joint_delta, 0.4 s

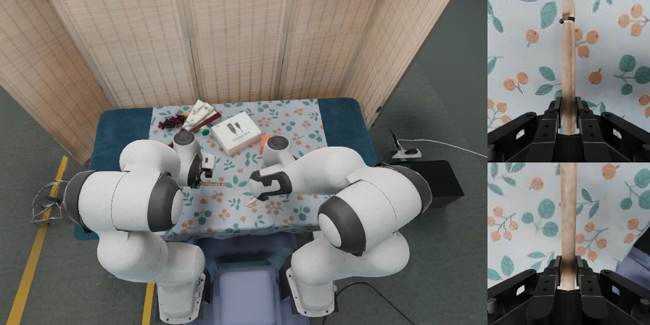R joints 21 -11 3 -164 5 151 34, 318 -112 108, -5 1 -100, -86 -50 4, 16. L joints -5 -5 -5 -160 -1 156 41, 374 189 98, 0 0 -100, -100 8 0, 16. Camera -166 21 1175, 50 -3 -86, -5 -100 0

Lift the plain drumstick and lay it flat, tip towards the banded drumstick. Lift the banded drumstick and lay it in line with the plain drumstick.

R500500500500500500500484 L492462491480489480476484
